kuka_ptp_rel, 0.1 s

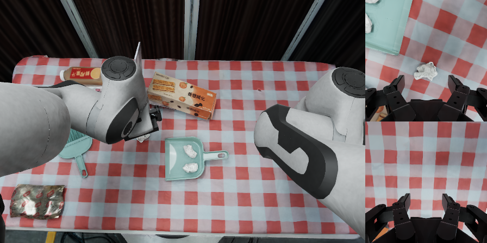R joints -25 -5 15 -149 2 144 29, 429 -329 152, 0 0 -100, -100 -6 0, 55. L joints -14 18 -5 -134 3 151 92, 489 81 74, -1 0 -100, -38 93 0, 73. Camera 176 -57 872, 40 1 -92, 4 -100 1

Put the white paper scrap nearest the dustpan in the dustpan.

R: GRIP(54.7)
L: PTP_REL {A1 -0.16, A2 1.33, A3 0.20, A4 0.21, A5 0.20, A6 1.15, A7 -0.15}
